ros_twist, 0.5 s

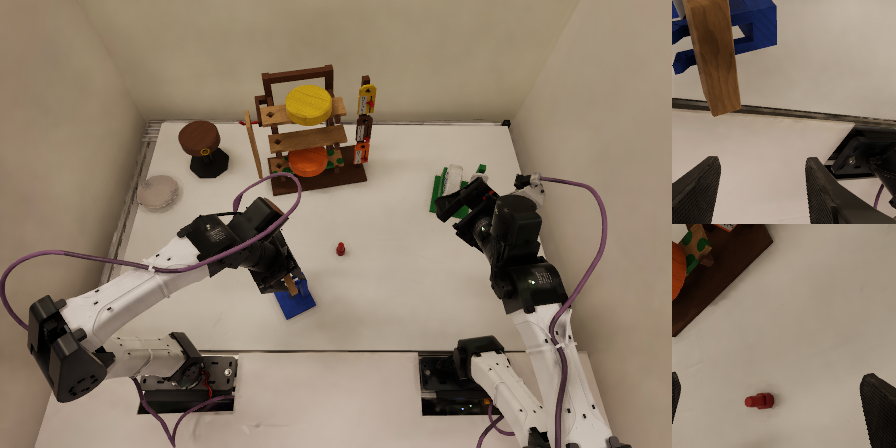R 266 -256 279, 90 6 -43, -23 -77 -59, 82. L 158 77 183, 24 -33 -91, 42 -81 40, 40. Camera -166 -8 964, 50 -1 -86, 0 -100 1

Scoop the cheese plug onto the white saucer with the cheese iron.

right_twist: {linear: {x: 0.000, y: 0.000, z: 0.000}, angular: {x: 0.00, y: 0.00, z: 0.00}}
right_gripper: {position: 0.082}
left_twist: {linear: {x: -0.015, y: -0.012, z: -0.028}, angular: {x: 0.13, y: 0.12, z: -0.03}}
left_gripper: {position: 0.040}
